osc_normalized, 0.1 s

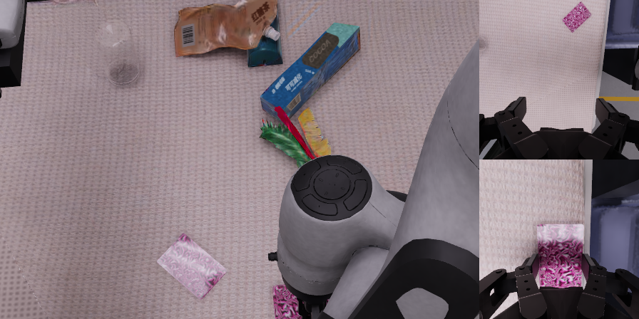R 216 -71 21, -3 -3 -100, -100 6 3, 53. L 334 255 322, 2 0 -100, -100 1 -2, 85. Camera 5 44 815, 48 -6 -87, -11 -99 0

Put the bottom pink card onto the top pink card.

[0.000, 0.000, 0.000, 0.000, 0.000, 0.000, 0.40, 0.000, 0.000, 0.000, 0.000, 0.000, 0.000, -1.00]
